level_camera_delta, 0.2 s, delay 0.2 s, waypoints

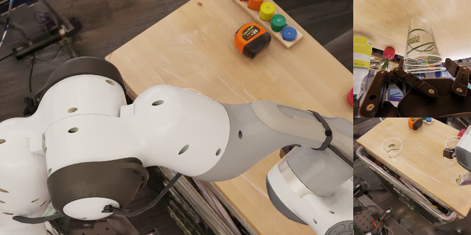R 293 1116 473, 9 66 75, -99 1 11, 87. Camera 1231, 0 90 43, 100 0 0

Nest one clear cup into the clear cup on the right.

R500504494476501504499
